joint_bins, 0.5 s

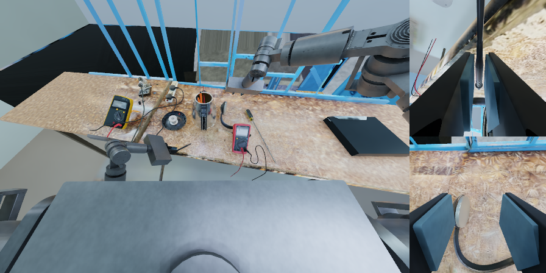R joints 8 90 143 55 -104 46 80, 623 -186 211, 65 -5 -76, -13 -99 -5, 39. L joints 73 103 -67 -114 -18 101 -152, 348 169 38, 30 -56 -77, 87 49 -1, 8. Torso joints 267. Base. Head 0 58. Camera 76 -1 625, 53 0 -85, 0 -100 0

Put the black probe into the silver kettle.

128 128 128 128 128 128 128 123 119 130 129 120 126 142 120 0 128 128 128 128 128 128
